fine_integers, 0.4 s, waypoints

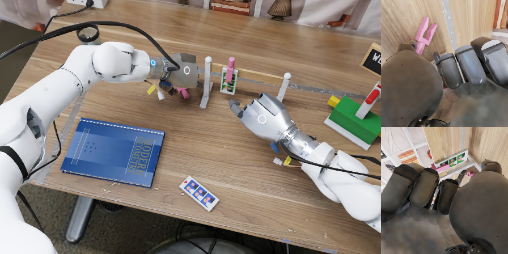R 563 24 120, 72 16 -67, -38 -72 -58, 50, tips -49 -134 237, -46 -193 236, -11 -138 135, 9 -142 131, 21 -151 119. L 665 211 42, 45 23 -87, 56 -82 7, 39, tips -56 147 230, -54 194 229, -18 148 133, 0 151 127, 13 162 117. Camera 28 57 903, 51 11 -86, 20 -98 0
56286,2393,11953,-23847,8548,-9485,4959,-4892,-13415,23662,-4601,-19316,23607,-1136,-13845,13533,929,-14154,13110,2116,-15094,11892,66451,21074,4240,-28146,-8975,-7818,3861,-5587,14698,22965,-5365,19385,22930,-1806,14761,13278,-39,15073,12708,1317,16194,11715

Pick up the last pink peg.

56302,2383,11947,-23847,8544,-9485,5235,-4885,-13432,23661,-4590,-19290,23604,-1130,-13834,13549,931,-14151,13115,2116,-15094,11892,67924,21711,1327,-27928,-8905,-7725,4103,-5575,14719,22961,-5351,19355,22924,-1800,14752,13292,-39,15073,12707,1312,16203,11709
